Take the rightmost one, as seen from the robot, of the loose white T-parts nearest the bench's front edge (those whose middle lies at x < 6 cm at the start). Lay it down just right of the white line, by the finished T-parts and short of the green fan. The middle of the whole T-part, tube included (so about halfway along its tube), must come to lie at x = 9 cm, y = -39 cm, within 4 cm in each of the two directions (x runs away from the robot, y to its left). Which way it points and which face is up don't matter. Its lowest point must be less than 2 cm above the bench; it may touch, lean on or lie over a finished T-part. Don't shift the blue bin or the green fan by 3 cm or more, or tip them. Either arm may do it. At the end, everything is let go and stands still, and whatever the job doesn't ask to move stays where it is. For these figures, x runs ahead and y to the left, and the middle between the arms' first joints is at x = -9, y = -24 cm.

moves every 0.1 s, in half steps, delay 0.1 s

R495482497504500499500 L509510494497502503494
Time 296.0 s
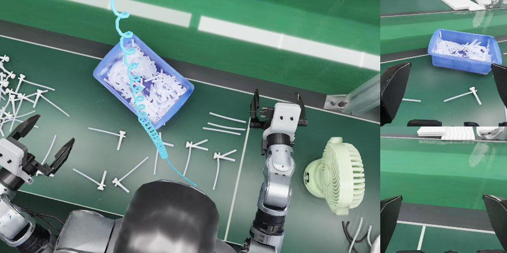C580 R543713306508532594599504490082e531704219 L430693282556526579582493443082e433701217

R492464494505502497500 L517520487493504506494
R482430488513502493500 L529534476487508514489
R477408483517504487500 L538540470483510521492e504474445
R469380477530506482500 L543546466476514527489e495462439
R468364473537508476500 L550544469474518529493
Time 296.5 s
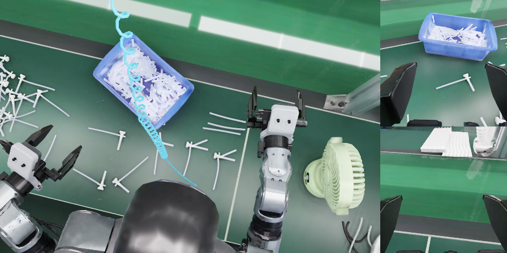C580 R539697304512520597599499488082e531704219 L435701276556541572580494441067e434698210

R479354466544508472500 L551542472474520529489
R492352461546508472500 L544546470471518530492
R524360450550508471500 L541548467469516531489e438404460
R549368442550510471500 L541548465469516531493e397330471
R580384434548510471500 L558548462471520524490
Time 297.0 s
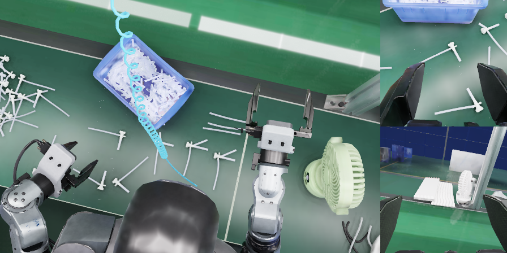C580 R538670297517487598597485481082e532704218 L441710270550568554574499433052e428686205

R598396431545510474500 L571544469477516516493
R595414436538506478500 L567542472484508510489
R589430444529506484500 L559538474491502506492
R566454460518504491500 L542524487500494500489
R550470471511504495500 L530516490501494498493
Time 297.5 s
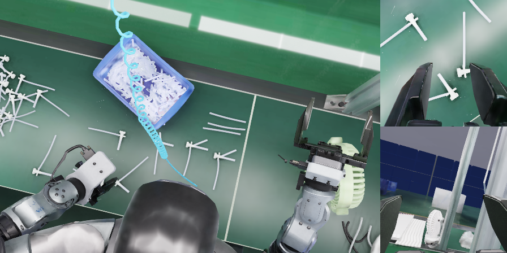C580 R557651284518456588592476470082e538703212 L453722261543584532563498423035e409651223

R528486487 L515506496503492497500
R515494494 L511502493
R508500498 L505498495
R506500500 L505496497
R506500500 L506496499
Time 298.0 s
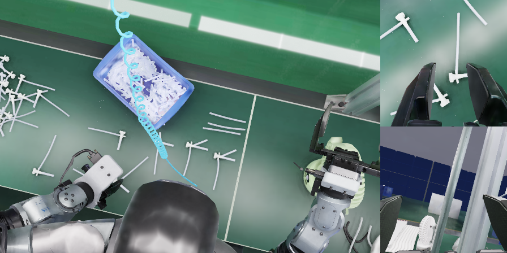C580 R560649282518454587592476468082e539702212 L454723261542584535566498425031e408652228

R506502500 L506496499
R504502499 L506496499
L506496499
L506496499
L508496498
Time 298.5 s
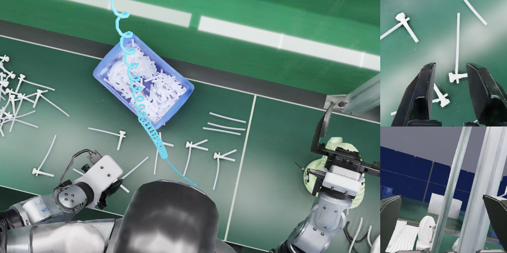C580 R561648282518454587592476468082e539702212 L454723261542584535566498425031e408652228

L508496498
L506496500
L506496499
L506498499
L508498498
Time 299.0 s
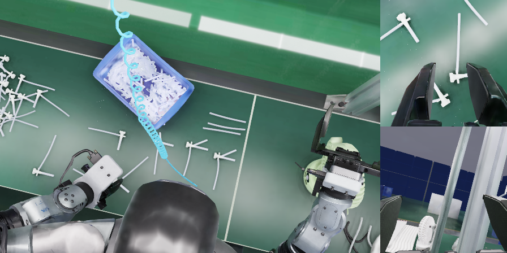C580 R561649282518454587592476468082e539702212 L454723261542584536567499425031e408652229

L506498499
L506498499
L504498499
L506498499
L503498497
L503498497
L504498499
L504498499
L504498499
L504498499
L510506499
L515516500
L519532501
L511546501
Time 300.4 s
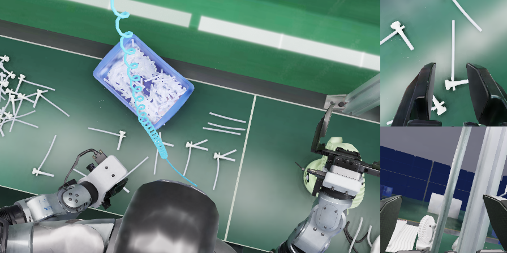C580 R561649282518454587592476468082e539702212 L460724261546581536564497423031e408655233

L490558501494494508500e507534558
L462572497492488517500e498544507
L450572490488488519500
L449566493491494521500
L448554499495498522500
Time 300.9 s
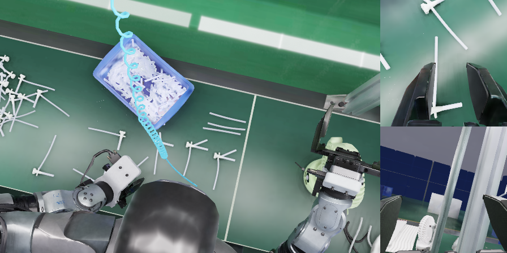C580 R561649282518454587592476468082e539702212 L466728261550579535565492424031e408662239

L453544508501498518500
L455536511503496518469
L456534513503496518469
L458532513502496516483
L458530513502496516500
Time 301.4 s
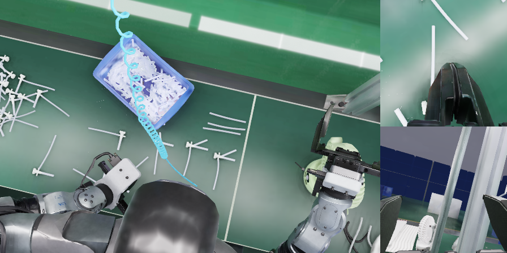C580 R561649282518454587592476468082e539702212 L465731260550580534564492424000e408664238

L458530515502496516500
L458528515500496516500
L464508511502496514500
L473486507501498510500
L488450509
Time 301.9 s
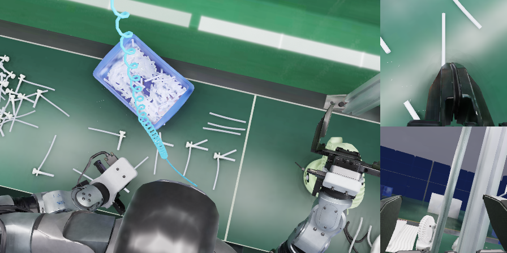C580 R561649282518454587592476468082e539702212 L459732259543584533564497424000e411660242

L500426516
L510442522505494495500
L501468529508478492500
L487500505500486498500
L489504505
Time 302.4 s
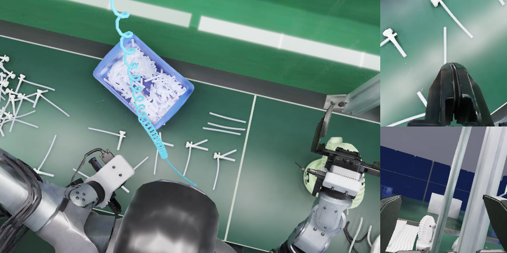C580 R561649282518454587592476468082e539702212 L461723261544583534565496424000e421647260

L489504507
L490504509
L493502506
L497502503
hold
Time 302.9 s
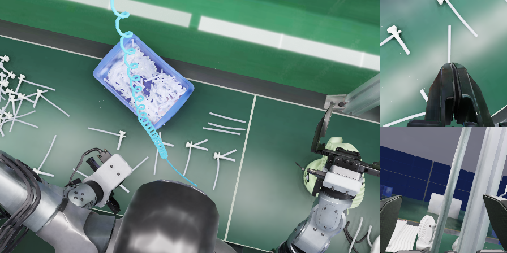C580 R561649282518454587592476468082e539702212 L459723261543583535566498425000e419648258

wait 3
L498506500503500497516
L498514499507500494516
L500520498512502489525
L500520500517504485515
L500518502515506488508
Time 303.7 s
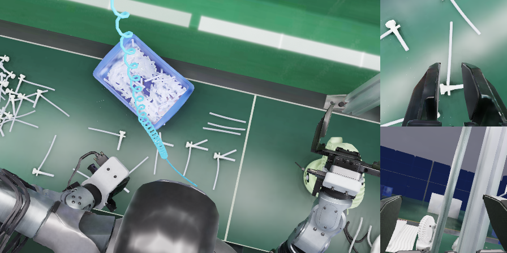C580 R561649282518454587592476468082e539702212 L459726261547578540568496427028e414652252

L500514500511508493500
L501510496504508499500
L501504496
hold
hold
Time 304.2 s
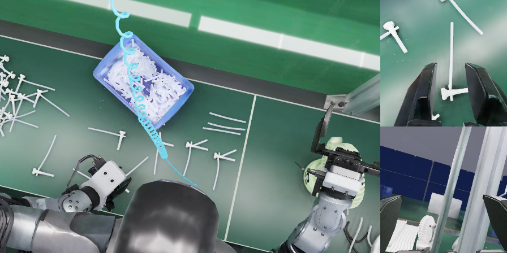C580 R561649282518454587592476468082e539702212 L459728261550575543566498425029e409657243

Le493502473
Le500500500
L501496506e495500481
L503496503e505496519
L495500497e494502475
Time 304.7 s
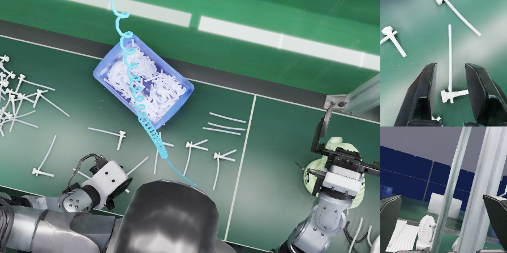C580 R561649282518454587592476468082e539702212 L459728261551575542565498424029e409657242

Le505496519
L496502499e494504477
Le505498519
L496502499e494504477
Le505496521
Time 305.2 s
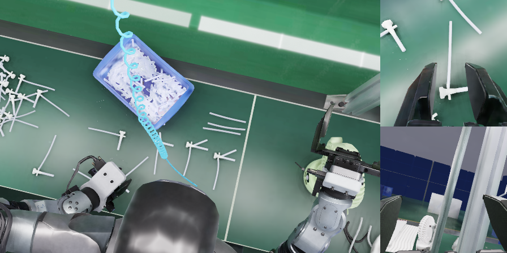C580 R561649282518454587592476468082e539702212 L459728261552575541564498423029e409657241

L496500499e495502479
Le505496521
L496502499e494504477
Le505498521
L496502499e494502477
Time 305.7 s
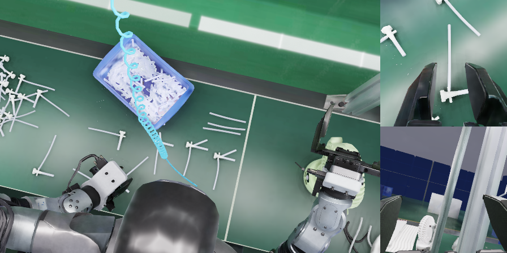C580 R561649282518454587592476468082e539702212 L459728261551575542565498424029e409657242

Le505496521
L496500499e494502477
L503498503e505496521
L496500501e495502479
Le505496521
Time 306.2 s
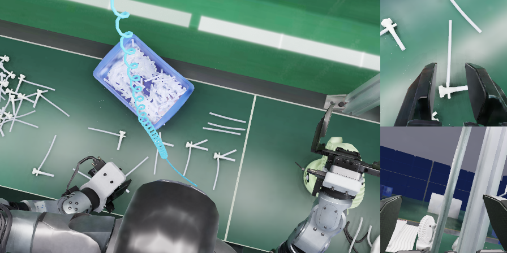C580 R561649282518454587592476468082e539702212 L459728261552575542564498423029e409657240

L494502500e495502479
Le505496521
L496502499e495504479
Le505496521
L496500499e495502479
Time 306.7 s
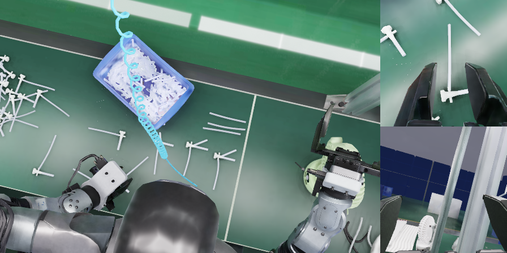C580 R561649282518454587592476468082e539702212 L459728261551575542565498424029e409657242

Le505496521
Le494502477
L503498503e505498521
L496502499e495504479
Le505496521
